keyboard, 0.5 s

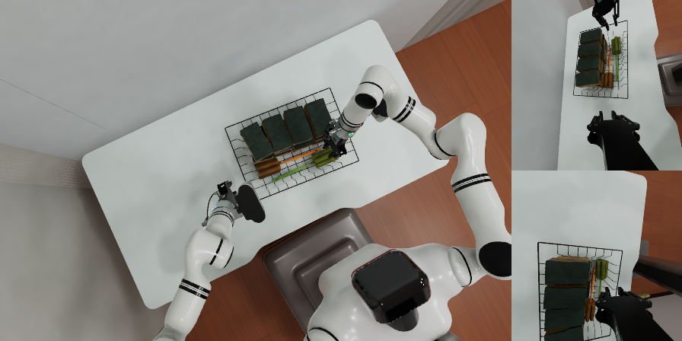R 218 1061 150, -10 96 -28, 45 -20 -87, 25. L -74 1024 30, 4 92 40, 42 34 -84, 26. Camera 1225, 0 100 8, 100 0 0

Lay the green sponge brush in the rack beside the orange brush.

R> d58 r26 w21
